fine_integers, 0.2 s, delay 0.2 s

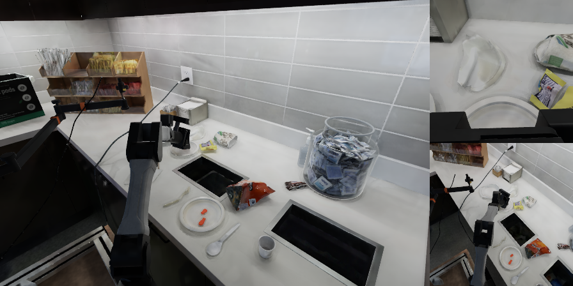R 492 440 13, 84 23 -50, 26 -96 0, 28. Camera -54 -352 575, 60 63 -49, 72 -69 -2
49190,44008,1288,-25846,-3465,-14998,2800

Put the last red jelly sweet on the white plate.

48937,43895,814,-26081,-3599,-14781,706
